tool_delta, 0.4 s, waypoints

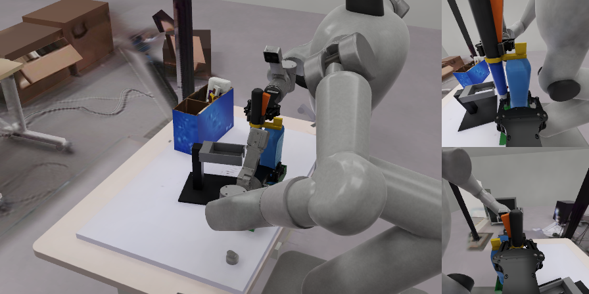R 92 610 1095, -39 1 -92, -92 0 39, 29. L 123 727 1051, 38 18 91, 92 1 -39, 47. Camera 935, 0 54 84, 100 0 0

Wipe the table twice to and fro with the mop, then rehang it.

R496499509500501500471 L493502493500500500456
